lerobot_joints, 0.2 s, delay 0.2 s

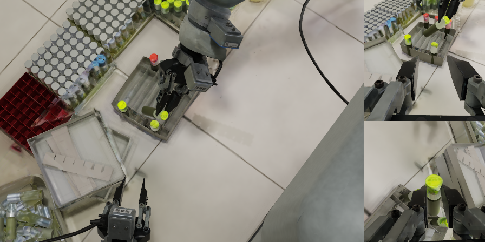R joints -5 49 -82 82 -11 26 -11, 336 -5 146, -7 74 -67, 58 58 57, 17. L joints 76 -25 17 -98 -30 -21 12, 282 145 190, 46 -76 -46, -85 -52 0, 34. Camera 131 192 1108, 16 -21 -96, -79 -62 0
{"right_j1.pos": -4.7, "right_j2.pos": 49.5, "right_j3.pos": -82.4, "right_j4.pos": 82.5, "right_j5.pos": -10.9, "right_j6.pos": 25.6, "right_j7.pos": -11.3, "right_grip.pos": 17, "left_j1.pos": 75.6, "left_j2.pos": -24.6, "left_j3.pos": 17.4, "left_j4.pos": -98.3, "left_j5.pos": -30.2, "left_j6.pos": -21.3, "left_j7.pos": 12.4, "left_grip.pos": 33}

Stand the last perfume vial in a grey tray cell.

{"right_j1.pos": -6.5, "right_j2.pos": 51.3, "right_j3.pos": -80.0, "right_j4.pos": 77.3, "right_j5.pos": 8.2, "right_j6.pos": 24.7, "right_j7.pos": -18.3, "right_grip.pos": 0, "left_j1.pos": 75.6, "left_j2.pos": -24.6, "left_j3.pos": 17.4, "left_j4.pos": -98.3, "left_j5.pos": -30.2, "left_j6.pos": -21.3, "left_j7.pos": 12.4, "left_grip.pos": 33}
